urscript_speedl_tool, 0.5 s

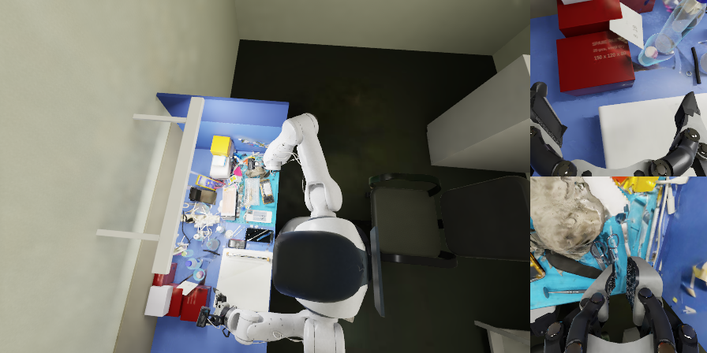R -4 1269 487, -18 94 30, 1 -30 95, 12. L -269 1139 -265, -78 59 18, 24 2 97, 121. Camera 1329, -1 95 30, 100 1 0

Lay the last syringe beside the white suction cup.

speedl(in_tool([-0.008, 0.050, 0.035, -0.03, 0.00, 0.08]), a=5) # right
rq_move(229) # right
speedl(in_tool([0.000, 0.000, 0.000, 0.00, 0.00, 0.00]), a=5) # left
rq_move(0) # left
